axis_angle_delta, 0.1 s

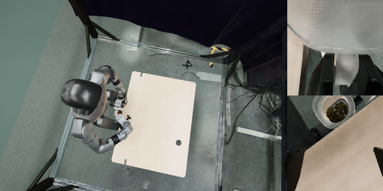R 132 -63 65, -41 27 -87, 58 82 -2, 78. L 57 32 -25, 1 -71 -70, -100 -3 1, 20. Camera 290 -25 1043, -5 19 -98, 97 23 0

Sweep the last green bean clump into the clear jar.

right position: 1.9 -1.0 4.9; rotation: 0.34 0.22 -0.91 6.1; gripper: 8.1
left position: 0.0 0.0 0.0; rotation: 0.46 0.02 -0.89 0.1; gripper: 0.0
